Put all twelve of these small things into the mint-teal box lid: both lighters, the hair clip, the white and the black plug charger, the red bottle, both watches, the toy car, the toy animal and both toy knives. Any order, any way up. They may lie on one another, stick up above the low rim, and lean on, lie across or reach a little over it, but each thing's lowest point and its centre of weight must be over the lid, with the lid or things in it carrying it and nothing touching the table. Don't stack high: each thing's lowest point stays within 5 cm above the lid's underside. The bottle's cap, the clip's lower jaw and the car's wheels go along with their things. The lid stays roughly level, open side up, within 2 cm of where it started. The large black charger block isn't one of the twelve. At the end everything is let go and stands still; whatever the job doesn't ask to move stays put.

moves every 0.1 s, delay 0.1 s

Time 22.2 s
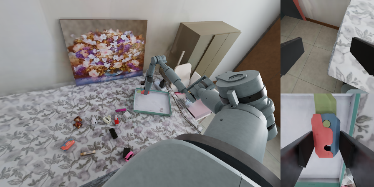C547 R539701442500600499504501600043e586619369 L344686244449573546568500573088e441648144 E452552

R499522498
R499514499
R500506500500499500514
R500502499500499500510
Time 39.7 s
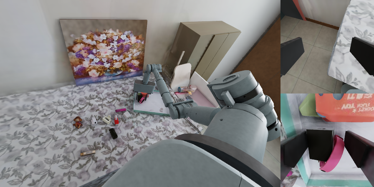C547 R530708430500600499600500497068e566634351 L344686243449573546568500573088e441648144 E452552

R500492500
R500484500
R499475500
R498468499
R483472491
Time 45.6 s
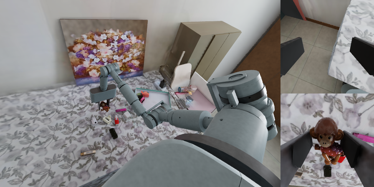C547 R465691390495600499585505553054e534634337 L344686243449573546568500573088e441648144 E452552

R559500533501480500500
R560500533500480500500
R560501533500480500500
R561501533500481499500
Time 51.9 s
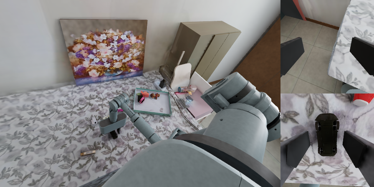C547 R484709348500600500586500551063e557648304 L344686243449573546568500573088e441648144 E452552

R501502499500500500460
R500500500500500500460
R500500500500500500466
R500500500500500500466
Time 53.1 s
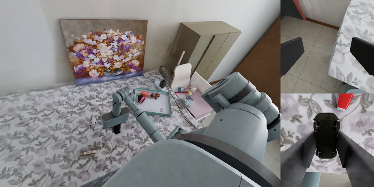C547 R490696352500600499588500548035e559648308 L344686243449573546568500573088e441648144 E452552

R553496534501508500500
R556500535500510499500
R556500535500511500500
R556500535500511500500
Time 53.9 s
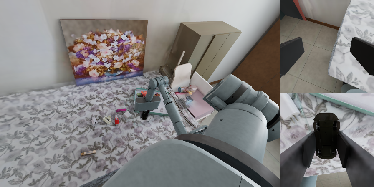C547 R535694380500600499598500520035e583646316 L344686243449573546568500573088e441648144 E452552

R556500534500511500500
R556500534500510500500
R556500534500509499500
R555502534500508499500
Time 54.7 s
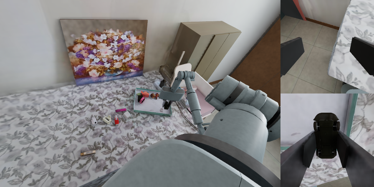C547 R577698407500600500600500497035e601639326 L344686243449573546568500573088e441648144 E452552

R505528502
R500521499
R499514499
R500506500500501500514
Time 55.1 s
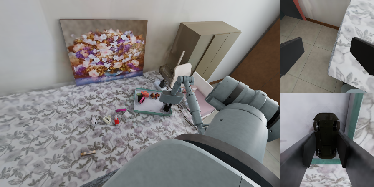C547 R580707409500600499600500497035e601639325 L344686243449573546568500573088e441648144 E452552

R500502499500501500510
hold
hold
hold
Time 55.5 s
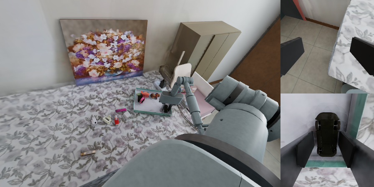C547 R580708408500600499600500496046e601640325 L344686243449573546568500573088e441648144 E452552

hold
R500492500
R500485500
R494476498
R487469496500501500500
R467475491500504500512
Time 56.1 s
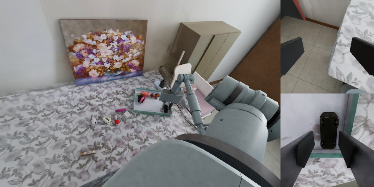C547 R578701407500600499600500496046e600640325 L344686243449573546568500573088e441648144 E452552

R449483485501506500512
R438492480501506501518
R435497479500507501514
R434499479500509500506
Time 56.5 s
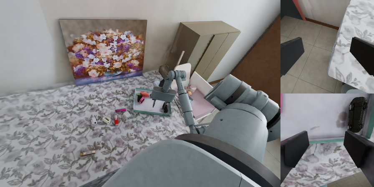C547 R557694401500600500599500486069e589643325 L344686243449573546568500573088e441648144 E452552

R434499479500510500500
R434500478500510501500
R434500478500510501500
R433500478500510501500
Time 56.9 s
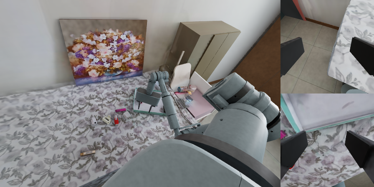C547 R530694392501600500596499470072e570646321 L344686243449573546568500573088e441648144 E452552

R434500478500510501500
R434500477500509500500
R434501478500509500500
R433502478500509501500
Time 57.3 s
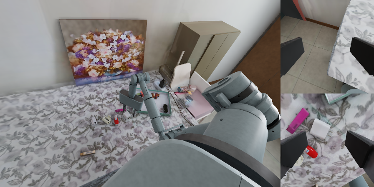C547 R504695383501600500590499456072e550645316 L344686243449573546568500573088e441648144 E452552

R434503477499508501500
R440504479499506501500
R445506481500504500500
R464508487
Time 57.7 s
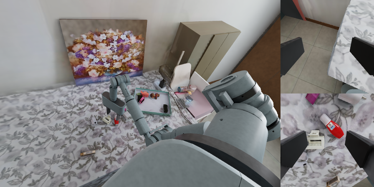C547 R478697374501600499584499446072e534641312 L344686243449573546568500573088e441648144 E452552

R479509492
R492505498
R498501499
hold
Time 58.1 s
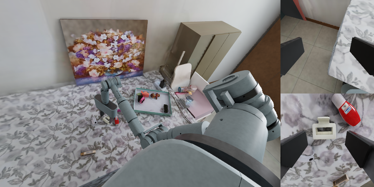C547 R470700371501600499584499445072e529639310 L344686243449573546568500573088e441648144 E452552

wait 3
R500505502
R500510503500498500500
R500512502500497500500
R500513502500497500500
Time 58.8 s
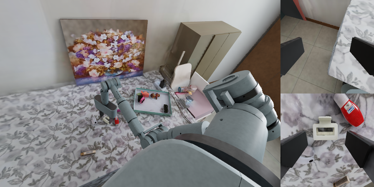C547 R470702372501600499584499446072e529639311 L344686243449573546568500573088e441648144 E452552

R500513501
R501513500
R501512500e507503505
R501512500e507503505
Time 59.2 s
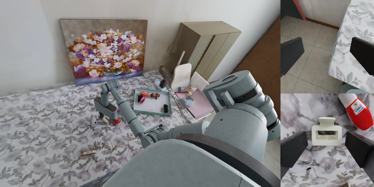C547 R469707372500600499586499448072e530639311 L344686243449573546568500573088e441648144 E452552

R501507501500500500460
R501502500500500500460
R501500500500500500460
R500500500500500500460
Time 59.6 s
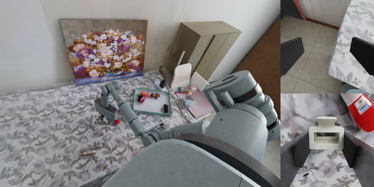C547 R470710372500600499586499449051e532640312 L344686243449573546568500573088e441648144 E452552

R500500500500500500460
R500500500500500500460
R500493500500500500506
R500485500
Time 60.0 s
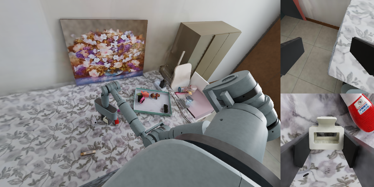C547 R470709372500600499586499449051e532640312 L344686243449573546568500573088e441648144 E452552

R500470501
R501458501
R512462510500499501500
R524471517500497500500
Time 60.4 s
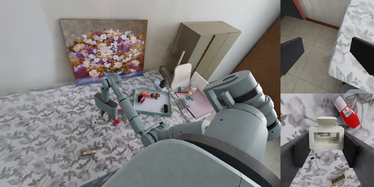C547 R471696373500600499586500449051e531639314 L344686243449573546568500573088e441648144 E452552

R541483528501494500500
R552492534501492500500
R559498538500491499500
R559500538500489500500
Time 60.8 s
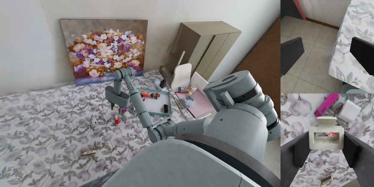C547 R488690385500600500591500458051e540641322 L344686243449573546568500573088e441648144 E452552

R560500537501488500500
R561500537501488499500
R560501537500488499500
R559500537500488500500
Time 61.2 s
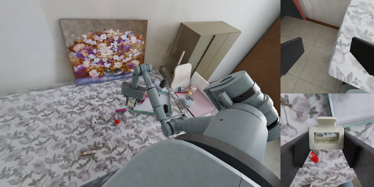C547 R512690400500600500597500477051e557642332 L344686243449573546568500573088e441648144 E452552

R559500537500489500500
R560500537500490500500
R557504535500493499500
R555509533500494499500
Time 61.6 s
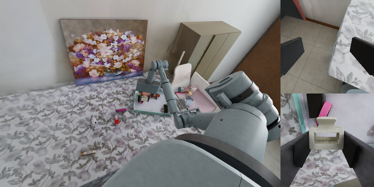C547 R537690415500600499600500493051e573639341 L344686243449573546568500573088e441648144 E452552

R536519521500497500500
R521527512
R508533503
R502535500
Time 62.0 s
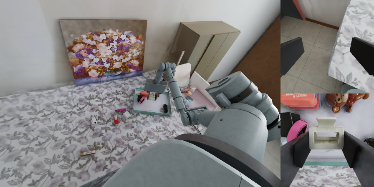C547 R550699423500600500600500497051e581637344 L344686243449573546568500573088e441648144 E452552

R500525498
R500515498
R500507499500500500514
R500502499500500500510
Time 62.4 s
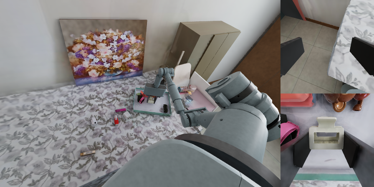C547 R550708423500600499600500496055e581638342 L344686243449573546568500573088e441648144 E452552

hold
hold
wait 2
R500494500
R499487500
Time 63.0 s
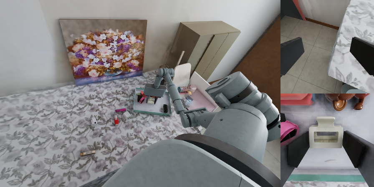C547 R550708423500600500600500496062e581638342 L344686243449573546568500573088e441648144 E452552

R499476500
R499468500
R488472493501496500500
R477480484500493500500
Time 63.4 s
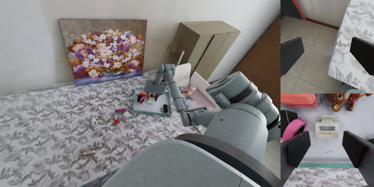C547 R549698422500600500600500498062e581637343 L344686243449573546568500573088e441648144 E452552

R463488472500486500500
R453494464500480500500
R450498460500476500500
R450500460500474500500
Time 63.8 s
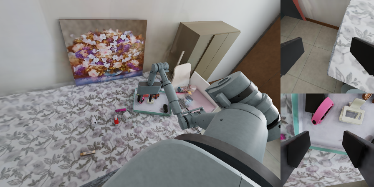C547 R533693410500600500598500521062e577640340 L344686243449573546568500573088e441648144 E452552

R450503461500475500500
R449505461500476500500
R455511465500481500500
R462517470500486500500
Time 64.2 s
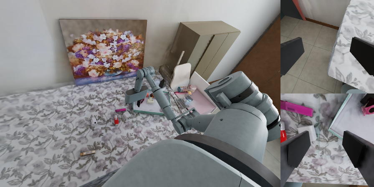C547 R513695394501600500584500554062e571642335 L344686243449573546568500573088e441648144 E452552

R478518482500493500500
R490516492
R497508497
R500502498
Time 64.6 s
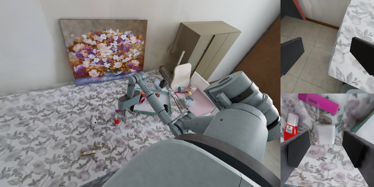C547 R504701387500600500579500561062e567644331 L344686243449573546568500573088e441648144 E452552

hold
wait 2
R500504500500499500500
R500509499
R501511498500498500500
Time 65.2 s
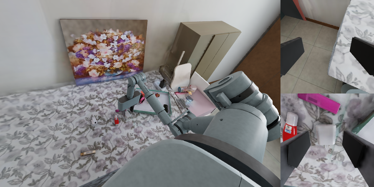C547 R504702387500600500579500562062e567644331 L344686243449573546568500573088e441648144 E452552

R501511498
R500511499
R500512499500499500500
R500511499
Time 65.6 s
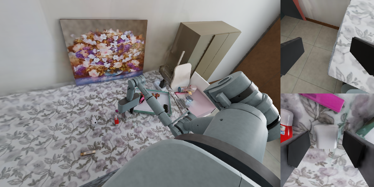C547 R504707387500600500578500563062e568644330 L344686243449573546568500573088e441648144 E452552

R501509500
R501505500499500500460
R500502499499500500460
R500500500500500500460
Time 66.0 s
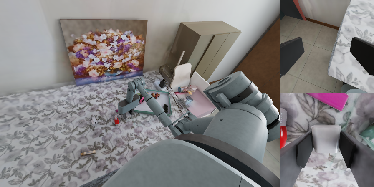C547 R505710387501600499577500564044e568644329 L344686243449573546568500573088e441648144 E452552

R500500500500500500460
R500500500500500500460
R500500500500500500460
R500493500500500500506
R500486500
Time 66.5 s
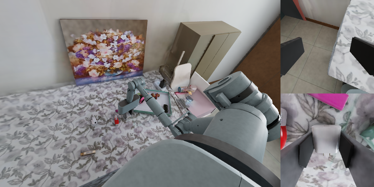C547 R505710386500600499577500564042e568644330 L344686243449573546568500573088e441648144 E452552

R502470503500504500500
R504457505501508500500
R514460516501518500500
R524468524500528500500
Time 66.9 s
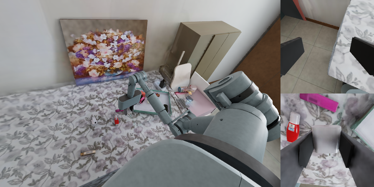C547 R506697388500600499583500556042e567643332 L344686243449573546568500573088e441648144 E452552

R531482530501532501500
R534493532501533501500
R538504533500529500500
R538510534500523500500
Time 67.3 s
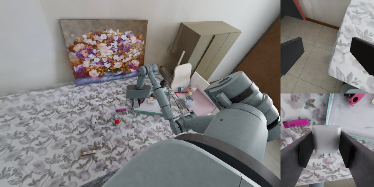C547 R519690400500600499599500513042e568642334 L344686243449573546568500573088e441648144 E452552

R526520522500512500500
R514529511499503500500
R506533503
R502532500
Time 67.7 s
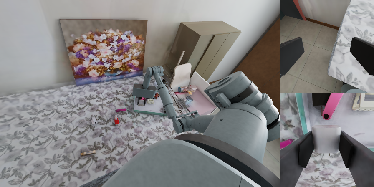C547 R529700409500600499600500497042e571642336 L344686243449573546568500573088e441648144 E452552

R500523499
R500514499
R500506500500500500514
R501502500500500500510
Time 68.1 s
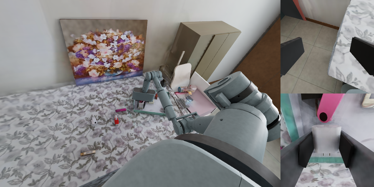C547 R529708409500600499600500497046e571642334 L344686243449573546568500573088e441648144 E452552

R500500499
hold
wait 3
R500493500
R500486500
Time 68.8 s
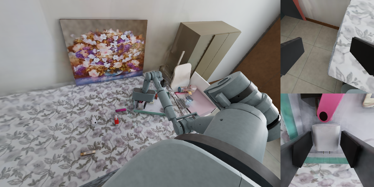C547 R529708408500600499600500497053e571642334 L344686243449573546568500573088e441648144 E452552

R500476501
R499468500
R485472495501498500500
R473480488501496500500
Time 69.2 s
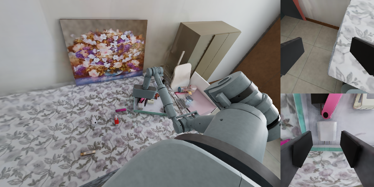C547 R528698408500600499600500498053e570642335 L344686243449573546568500573088e441648144 E452552

R458488479500492500500
R446493474500489500500
R441497471500487500500
R441499471500485500500
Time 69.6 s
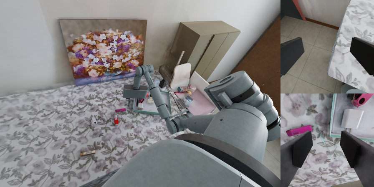C548 R510693399500600500599500510053e561642334 L344686243449573546568500573088e441648144 E452552

R441499471500484500500
R441499470500484500500
R441500470500484501500
R441500470500484501500
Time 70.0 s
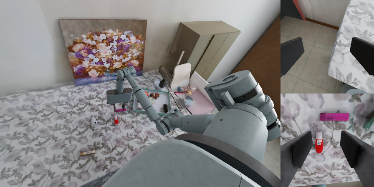C548 R486693386501600499595500533053e547640332 L344687243449573546568500573088e441648144 E452552

R442500470500485500500
R442501471500486500500
R447503473500489500500
R452505475500492500500
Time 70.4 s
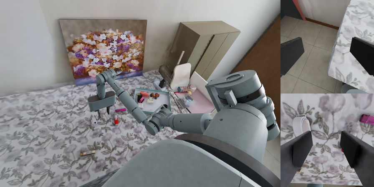C548 R462694374501600499586500552053e533637329 L344687243449573546568500573088e441648144 E452552

R468506483500496500500
R482507491
R493505496
hold
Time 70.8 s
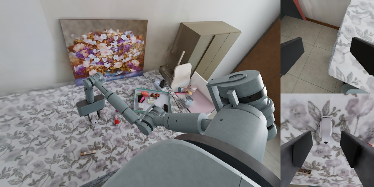C548 R450697368501600499583500556053e525634327 L344687243449573546568500573088e441648144 E452552

hold
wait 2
R500503501
R499507502500502500500
R499510502
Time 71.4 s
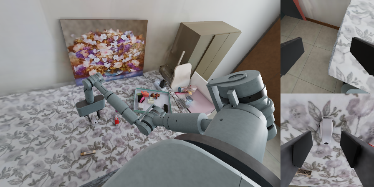C548 R450698368501600500583500556053e525634327 L344687243449573546568500573088e441648144 E452552

R500511501500503500500
R500511500
R500512500
R501511500
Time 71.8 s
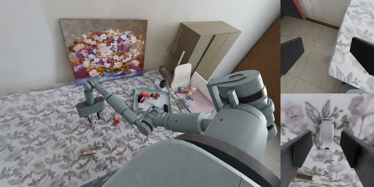C548 R450702369500600500585500553053e525634327 L344687243449573546568500573088e441648144 E452552

R501509499
R500505500500500500460
R500502500500500500460
R500501500500500500464
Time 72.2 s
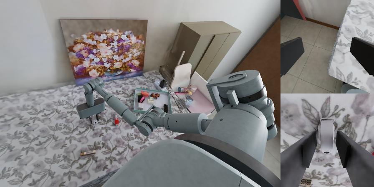C548 R450705369501600500585500553027e525634326 L344687243449573546568500573088e441648144 E452552

R500500500500500500482
R500500500500500500482
R500500500500500500482
R500493500500500500506
R500487500
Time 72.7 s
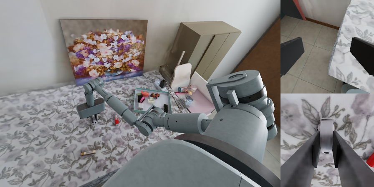C548 R450705369500600500585500553019e525634326 L344687243449573546568500573088e441648144 E452552

R504472502500501500500
R508459504500503500500
R520461510501505501500
R532468515501506501500
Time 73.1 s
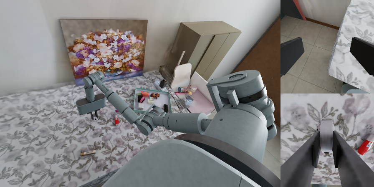C548 R452692369500600500586500551019e526634327 L344687243449573546568500573088e441648144 E452552

R547483520500508500500
R555493525500510500500
R560499525500512499500
R560500525500512500500
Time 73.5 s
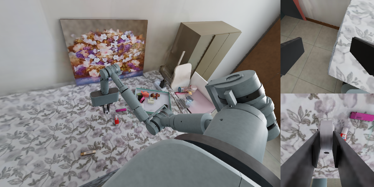C547 R472685378500600500592500539019e537638330 L344687243449573546568500573088e441648144 E452552

R560501525500512500500
R560501524500513499500
R559501524500512499500
R560501525500512500500
